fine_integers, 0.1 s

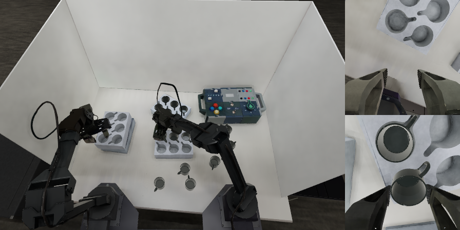R 359 53 84, -2 2 -100, -96 29 2, 50. L 262 323 242, 1 -1 -100, 39 -92 1, 46. Camera -104 -24 1030, 53 2 -85, 0 -100 -2
35868,5285,8411,18756,-25192,-454,5014,26206,32263,24238,30705,6276,152,4617

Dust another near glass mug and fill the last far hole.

36191,5551,7552,18741,-25201,-413,3624,26218,32268,24249,30709,6253,187,4620
